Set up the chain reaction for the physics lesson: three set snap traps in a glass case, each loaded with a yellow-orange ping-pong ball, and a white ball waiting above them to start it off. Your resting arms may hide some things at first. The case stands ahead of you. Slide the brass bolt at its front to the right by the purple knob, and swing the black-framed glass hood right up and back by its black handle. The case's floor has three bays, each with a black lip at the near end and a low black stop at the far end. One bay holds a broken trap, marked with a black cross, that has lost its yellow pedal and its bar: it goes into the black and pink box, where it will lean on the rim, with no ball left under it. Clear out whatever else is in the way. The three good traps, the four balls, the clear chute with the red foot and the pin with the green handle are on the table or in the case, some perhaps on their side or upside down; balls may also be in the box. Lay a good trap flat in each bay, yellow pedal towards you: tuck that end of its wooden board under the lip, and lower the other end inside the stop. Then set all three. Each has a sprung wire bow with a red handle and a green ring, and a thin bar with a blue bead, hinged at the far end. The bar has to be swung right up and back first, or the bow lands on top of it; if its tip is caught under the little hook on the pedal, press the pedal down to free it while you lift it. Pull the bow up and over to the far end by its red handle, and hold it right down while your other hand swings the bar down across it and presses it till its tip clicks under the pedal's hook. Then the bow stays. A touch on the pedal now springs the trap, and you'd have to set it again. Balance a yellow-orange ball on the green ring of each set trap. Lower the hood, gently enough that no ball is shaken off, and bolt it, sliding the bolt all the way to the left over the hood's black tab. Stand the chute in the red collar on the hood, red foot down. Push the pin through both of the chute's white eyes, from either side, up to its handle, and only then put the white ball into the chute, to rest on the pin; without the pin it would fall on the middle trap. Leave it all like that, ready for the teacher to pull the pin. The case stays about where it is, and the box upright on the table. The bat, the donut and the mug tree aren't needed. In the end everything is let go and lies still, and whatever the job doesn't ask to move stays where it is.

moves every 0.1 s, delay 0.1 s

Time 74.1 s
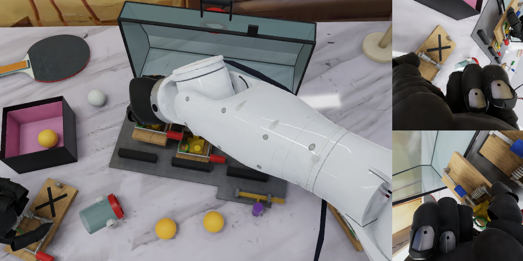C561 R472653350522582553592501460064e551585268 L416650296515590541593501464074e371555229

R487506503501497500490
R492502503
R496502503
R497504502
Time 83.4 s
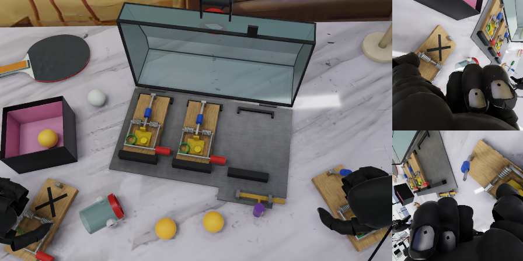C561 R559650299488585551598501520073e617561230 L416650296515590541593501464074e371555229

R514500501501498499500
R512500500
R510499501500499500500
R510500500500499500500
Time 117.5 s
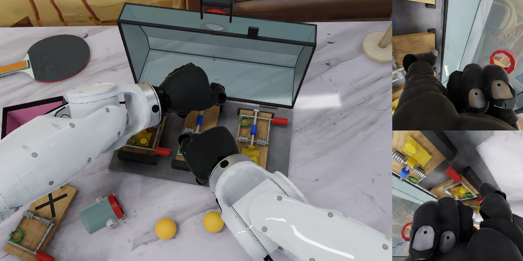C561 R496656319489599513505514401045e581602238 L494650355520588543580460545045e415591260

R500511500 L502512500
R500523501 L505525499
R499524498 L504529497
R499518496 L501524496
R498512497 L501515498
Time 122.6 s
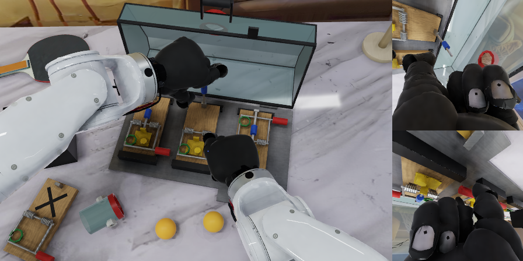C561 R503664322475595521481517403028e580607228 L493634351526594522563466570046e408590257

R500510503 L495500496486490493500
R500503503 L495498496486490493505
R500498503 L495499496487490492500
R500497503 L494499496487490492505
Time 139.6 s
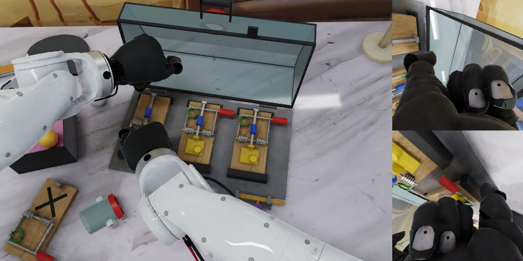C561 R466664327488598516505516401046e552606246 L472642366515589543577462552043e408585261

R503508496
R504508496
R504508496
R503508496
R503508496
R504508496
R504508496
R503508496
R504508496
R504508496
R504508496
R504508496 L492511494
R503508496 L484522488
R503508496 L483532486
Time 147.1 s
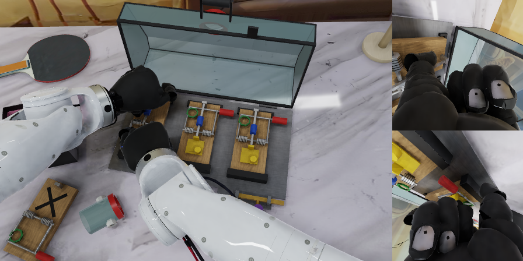C561 R466664327488598516505516401046e552606246 L467659361512589544577463553043e410590259

R504508496 L507490499
R504508496 L507489501
R504508496 L507489503
R504508496 L507488505
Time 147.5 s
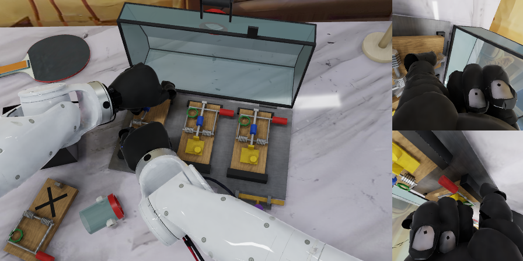C561 R466664327488598516505516401046e552606246 L467657361512590543577464553043e409589259

R504508496 L504490504
R504508496 L500493503
R504508496 L498495502
R504508496 L495496502
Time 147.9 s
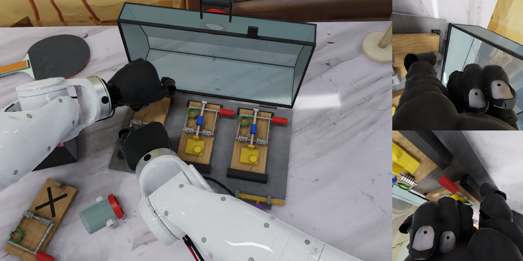C561 R466664327488598516505516401046e552606246 L468655362513589543577464552043e409588259

R504508496 L494497502
R504508496 L495498503
R504508496 L496499503
R504508496 L497499502
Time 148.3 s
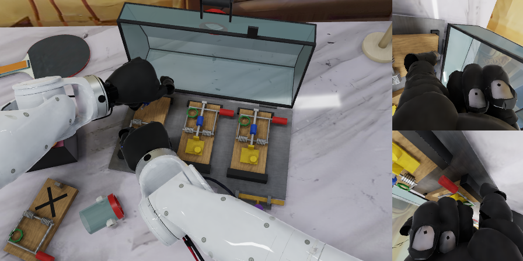C561 R466664327488598516505516401046e552606246 L467654363515589542577463552043e409588259

R504508496 L498499502
R504508496 L497499502
R504508496 L498499502
R504508496
R504508496
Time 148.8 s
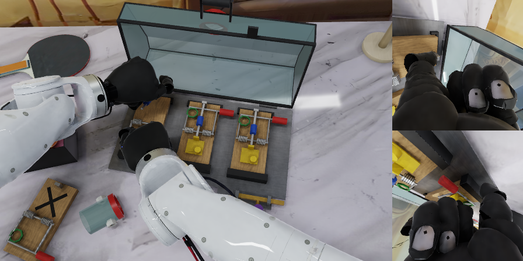C561 R466664327488598516505516401046e552606246 L466654363514589543577463552043e408588259

R504508496
R504508496
R504508496
R504508496
R504508496
R504508496 L498500489
R504508496 L497500479
R504508496 L497502475
R504508496 L500502476
R504508496 L507502484
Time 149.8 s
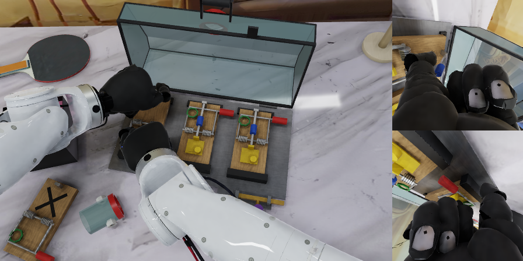C561 R466664327488598516505516401046e552606246 L465654356514589543577463552043e403588255

R504508496 L513502491
R504499496 L514495498
R504491496 L511490502
R502485498 L507483508
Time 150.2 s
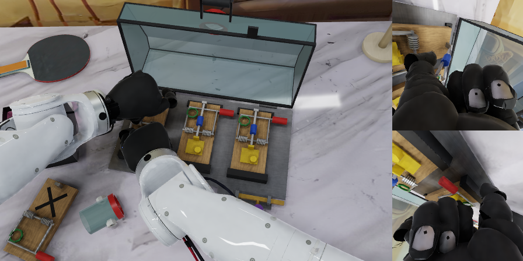C561 R467663326489598514505514401046e553606246 L469653354514589543577463552043e402589253

R499478502 L505478512
R499483502 L504480515
R500492503 L503486515
R500497502 L502491513
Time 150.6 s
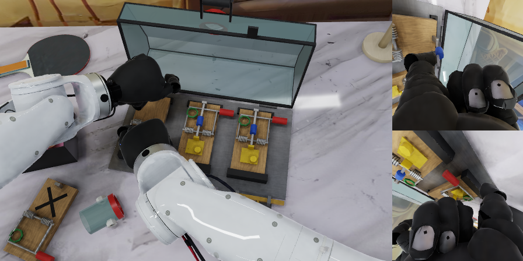C561 R467659325489599513506514401046e555605247 L471646358514589543577463552043e403587256

R500497502 L501495508
R500497502 L502497507
R500497502 L502498507
R500498502 L502498507
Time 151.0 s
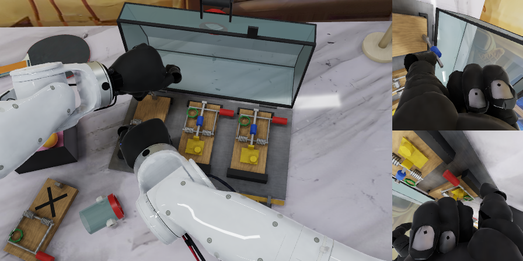C561 R467658325489599513505514401046e555605247 L471644362514589543577463552043e405586258

R500498501 L501499507
L501499506
L502499506
L502500505
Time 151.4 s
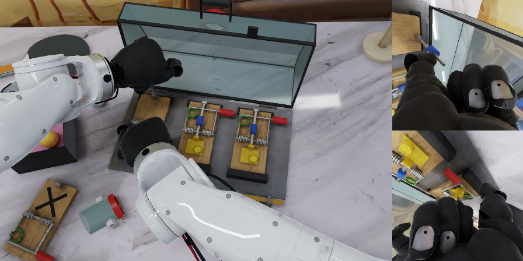C561 R467658325489598514505514401046e555605247 L472643365515589543577462552043e407586260

L501501502
hold
hold
hold
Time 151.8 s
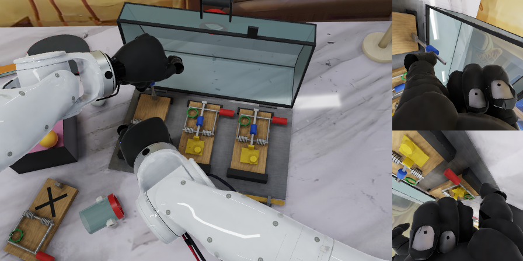C561 R467658325489598514505514401046e555605247 L472643366514589543577462552043e407585261

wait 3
R505502503500504503492 L494491490
R510503505501508507492 L487482480499499499500
R511505503501508507500 L485481478
R513507502501509508490 L490485485493495496500
R515506504501512510490 L494487492487491492500
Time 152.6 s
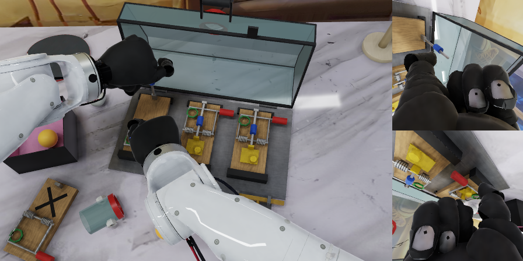C561 R471658328482597518494517402038e556607243 L468637360515590540575463555043e400584256

R513513502500510508494 L495490496487490491505
R508518500500506505500 L493496496487490492505
R504518498499503502500 L493500495486490492505
R501516497 L494499496486490491500
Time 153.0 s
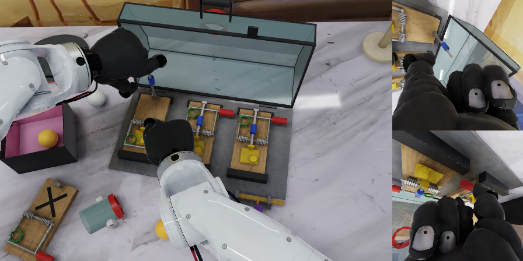C561 R475662329475594523481518403029e555610238 L465634357521595524562468572046e398584254

R499513498 L495499496486490491506
R498513498 L494501496486490491505
R499509498 L493501496486489492506
R499504498 L493501496486489492500
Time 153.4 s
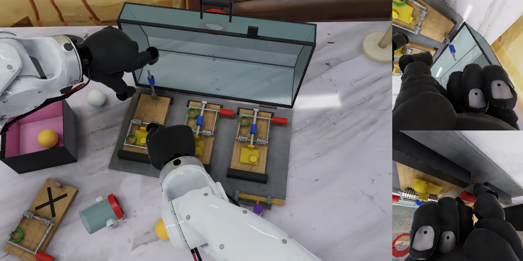C561 R475666329475594522480518404029e554610237 L463634356531595507546478586052e399585254

R498501498 L494500496487490491506
R498501498 L493501496486490491500
R498501498 L492501496486489492506
R498501498 L492500496486489492500
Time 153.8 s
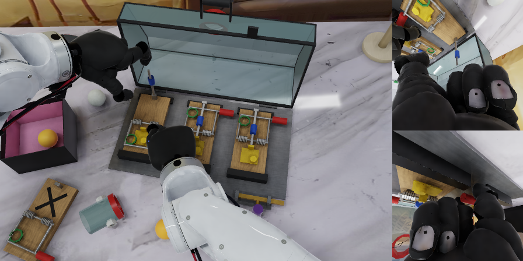C561 R476667329475594522480517404029e553610237 L460634354543590493531493595059e399586253

R499501498 L493501496486490491505
L493501496486490491500
L493502496486489492506
L493502496486489492505
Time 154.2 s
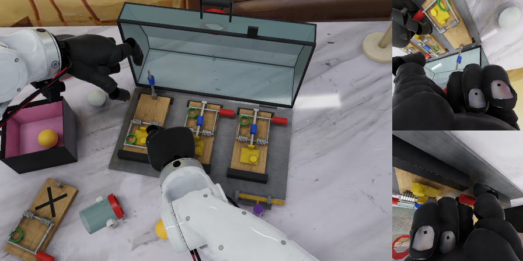C561 R475667329475594522480517403029e553611237 L458634352555581482516510598066e400587253

L494506495485490491506
L493510496485490491500
L495517497490493495500
L498520499496496498500
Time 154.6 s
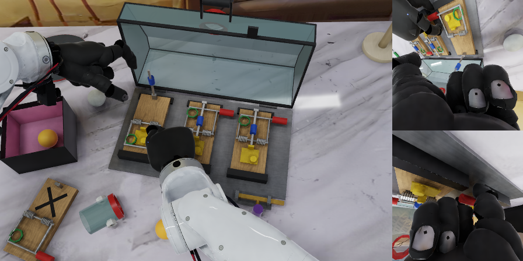C561 R475667329475594522480517403029e553611237 L455636351567570475505529596072e401588254

L500519499497498498500
L500517498497499498500
L500513499
L500509499
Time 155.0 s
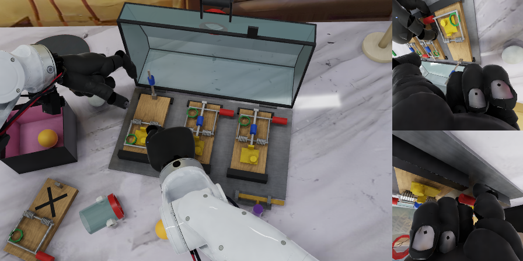C561 R475667329475594522480517403029e553611237 L455643350569568475503532595072e403589254

L500509499499499499500
L500509499
L500509498498499500500
L500506498
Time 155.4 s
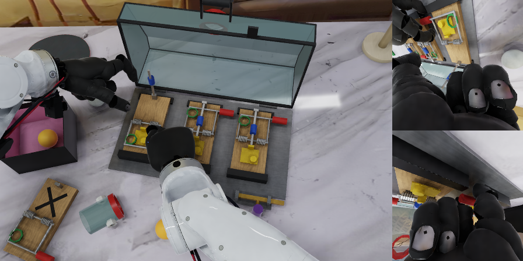C561 R475667329475594522480517403029e553611237 L455646350570567475502533594072e404590254

R498500501500500500487 L501503499
R497501501500500500487 L501502499
R497500501500500500483
R498499501501500500487
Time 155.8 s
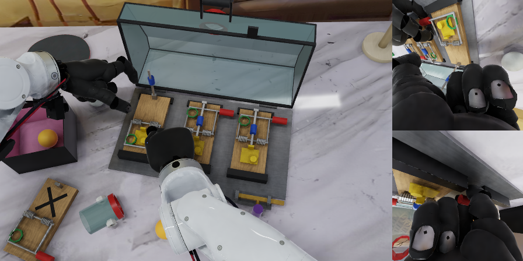C561 R475667329475594522480517403012e553611237 L455647350570567475502534594072e405590254

R499499501501500500494
R500499501500500500494
R500499501500500500494
hold
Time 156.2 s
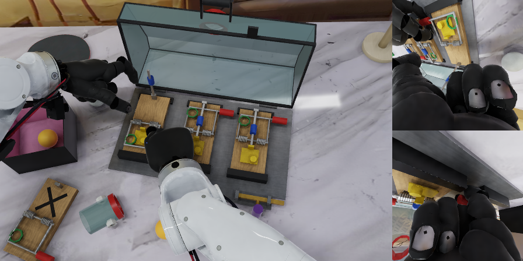C561 R474667329475594522481517403009e553610237 L455647350570567475502534594072e405590254

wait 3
R499489503
R499478506
R500473511
R501474514
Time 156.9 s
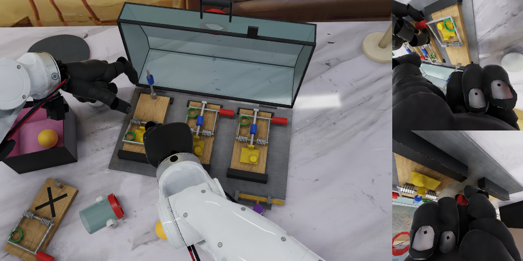C561 R474663330475595521480516403009e554610239 L455647350570567475502534594072e405590254

R502476520
R503479524
R504486525
R505492525
